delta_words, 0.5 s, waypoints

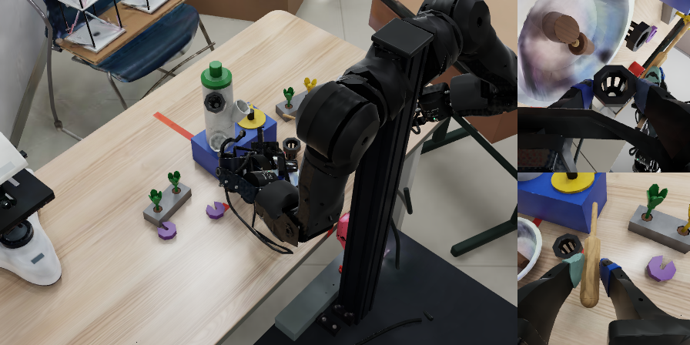R 137 1042 1079, -78 52 34, 43 6 90, 16. L 48 1054 962, 47 61 63, -4 -70 71, 40. Camera 1126, 0 74 67, 100 0 0

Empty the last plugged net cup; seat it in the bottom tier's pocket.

R left 21 down 32 away 35 tipaway 3 cw 9 tipright 1 close 16 L close 40
